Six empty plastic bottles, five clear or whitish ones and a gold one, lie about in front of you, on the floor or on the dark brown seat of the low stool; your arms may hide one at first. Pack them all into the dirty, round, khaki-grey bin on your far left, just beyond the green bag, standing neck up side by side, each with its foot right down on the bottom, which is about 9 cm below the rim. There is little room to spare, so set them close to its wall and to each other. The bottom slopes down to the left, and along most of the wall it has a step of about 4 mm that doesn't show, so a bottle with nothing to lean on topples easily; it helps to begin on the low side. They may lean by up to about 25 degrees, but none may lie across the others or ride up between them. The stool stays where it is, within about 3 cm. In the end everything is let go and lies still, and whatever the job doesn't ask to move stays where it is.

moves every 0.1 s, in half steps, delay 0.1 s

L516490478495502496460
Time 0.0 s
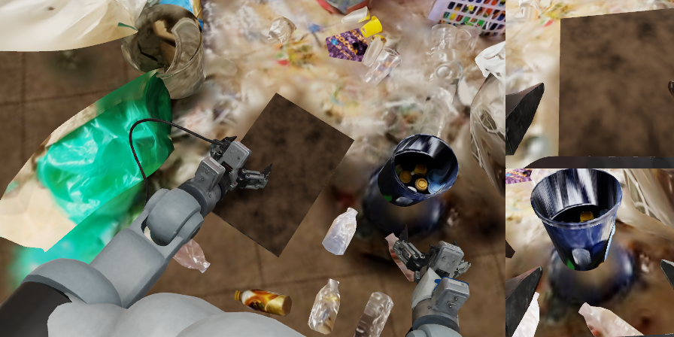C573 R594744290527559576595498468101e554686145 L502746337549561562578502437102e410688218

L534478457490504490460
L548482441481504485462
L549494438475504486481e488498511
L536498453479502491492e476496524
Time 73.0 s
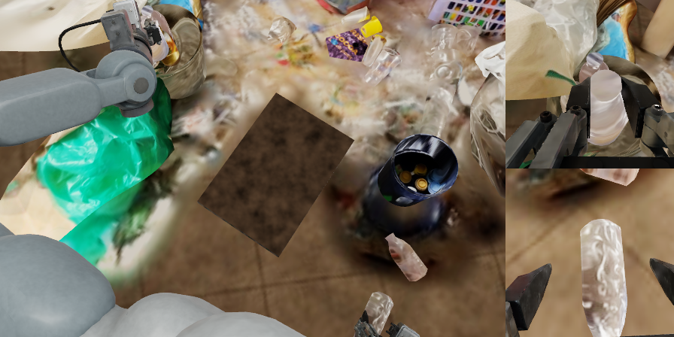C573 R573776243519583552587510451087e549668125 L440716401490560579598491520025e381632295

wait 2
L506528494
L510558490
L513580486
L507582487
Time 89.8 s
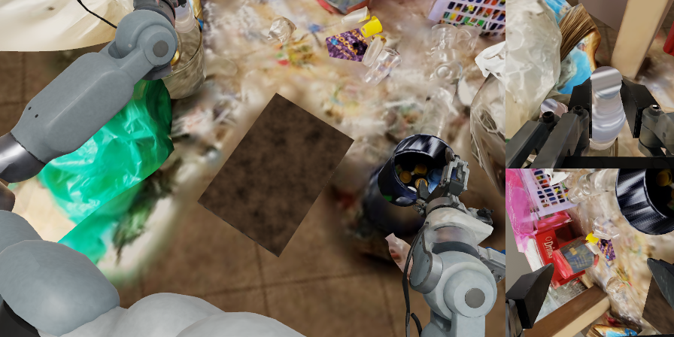C573 R587710316521560577466579448084e570696173 L454704419496556583599491511023e395667290

L484502517497494499490
L486506512497494499490
L487506514496494500490
L488504516497494499490
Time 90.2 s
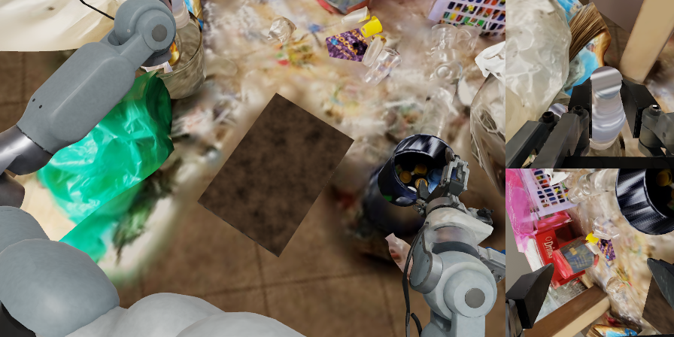C573 R587710316521560577466579448084e570696173 L451705422493558581598491515023e398668292

L489504513
L490506510497496499490
L490504510497496499490
L490504512497496499490e503490514
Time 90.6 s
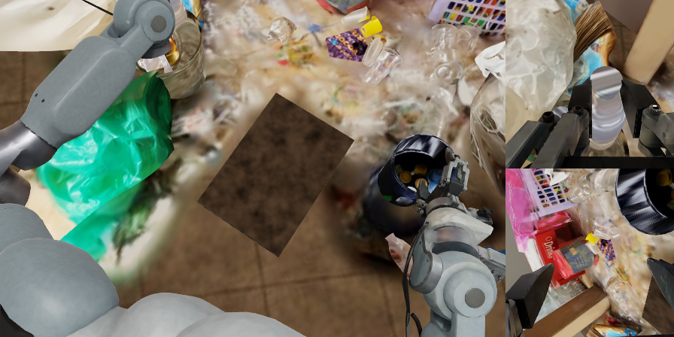C573 R587710316521560577466579448084e570696173 L449705425491559580598490518023e399668293

L494504506e499488512
L493500504
L496500502
hold
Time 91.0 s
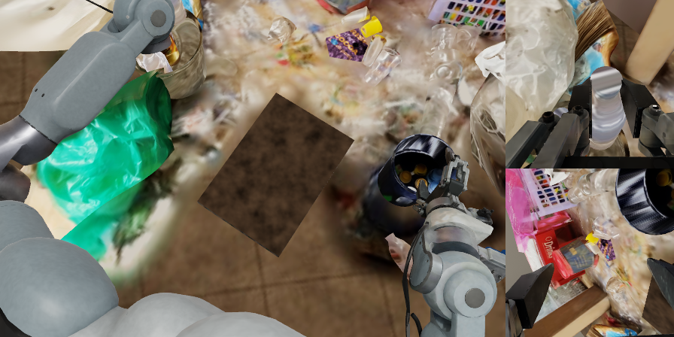C573 R587710316521560577466579448084e570696173 L449706426490560580598490519023e400667294

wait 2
L502526504
L506554506
L510578502500498500490
L509582500
L506556499
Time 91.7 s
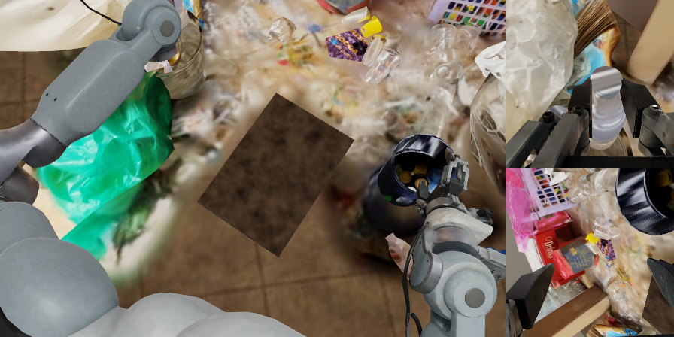C573 R587710316521560577466579448084e570696173 L450717427490558581598490520023e402670294

L502548499
L503544501
L504542495
L504536495
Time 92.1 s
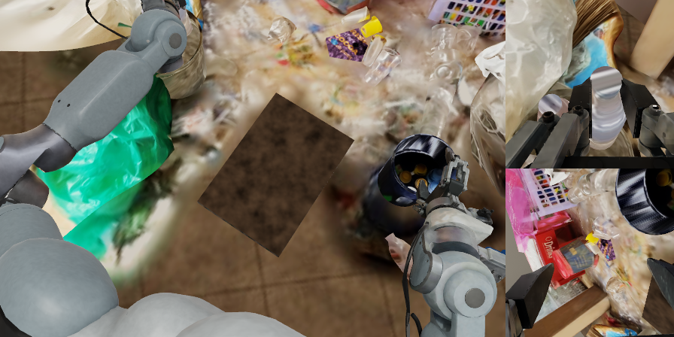C573 R587710316521560577466579448084e570696173 L450725427489559580597490520023e405672294

L502532499
L504532498
L503526496
L502522499
